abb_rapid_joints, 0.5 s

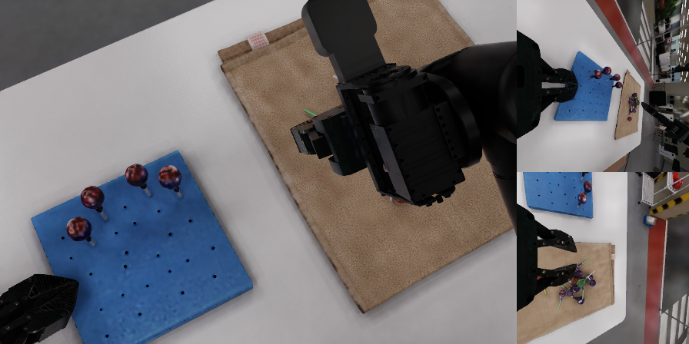R joints -24 -3 0 -104 -85 89 -87, 508 -191 110, 53 -11 -84, -6 -99 9, 31. L joints -20 41 -29 -86 11 16 -53, 491 146 27, 28 -73 -62, -94 -34 -3, 0. Camera 236 38 745, 36 -19 -91, -46 -89 0
T_ROB_R: MoveAbsJ [-23.6,-3.5,-0.1,-104.1,-85.3,89.2,-87.3], vmax, fine, tool0;
T_ROB_R: g_MoveTo 31.5;
T_ROB_L: MoveAbsJ [-19.9,41.0,-28.6,-86.4,11.0,16.1,-52.8], vmax, fine, tool0;
T_ROB_L: g_MoveTo 0.0;

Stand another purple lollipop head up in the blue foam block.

T_ROB_R: MoveAbsJ [-39.7,-37.4,22.8,-79.2,-121.6,59.0,-87.1], vmax, fine, tool0;
T_ROB_R: g_MoveTo 31.7;
T_ROB_L: MoveAbsJ [-19.5,41.2,-29.3,-85.7,10.2,16.9,-52.6], vmax, fine, tool0;
